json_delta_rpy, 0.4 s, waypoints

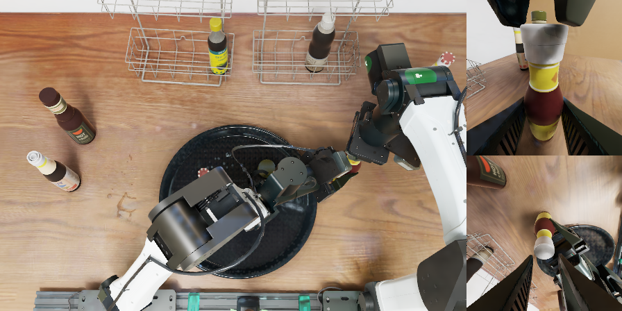R 296 -206 188, 2 5 -100, -94 34 0, 37. L 293 -212 93, 38 -91 -18, -92 -39 -1, 48. Camera 28 30 896, 34 1 -94, 0 -100 0

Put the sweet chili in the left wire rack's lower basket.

{"right": {"position": {"x": -4.0, "y": -13.7, "z": 26.3}, "rotation": {"roll": -3.4, "pitch": -0.7, "yaw": 3.1}, "grip": 0.35}, "left": {"position": {"x": -2.5, "y": -1.5, "z": 0.2}, "rotation": {"roll": -0.2, "pitch": 0.2, "yaw": -0.7}, "grip": 0.03}}
